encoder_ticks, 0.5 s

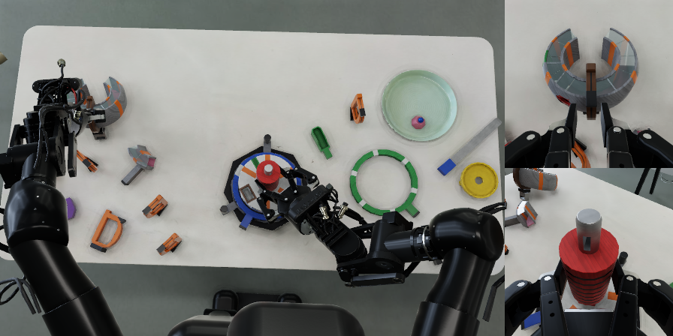R joints 81 -17 -33 104 -86 -25 -39, 382 6 158, 64 59 -50, 68 -74 0, 52. L joints -90 32 61 -43 25 -32 -6, 505 431 146, 40 6 -92, 12 -99 -1, 27. Camera 140 29 1358, 21 1 -98, 5 -100 0
2964,1854,1677,3232,1070,1759,1608,52,1024,2409,2745,1553,2337,1679,1980,27

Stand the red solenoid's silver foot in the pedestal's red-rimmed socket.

2921,1861,1692,3199,1043,1772,1615,12,1024,2409,2745,1553,2337,1679,1980,26
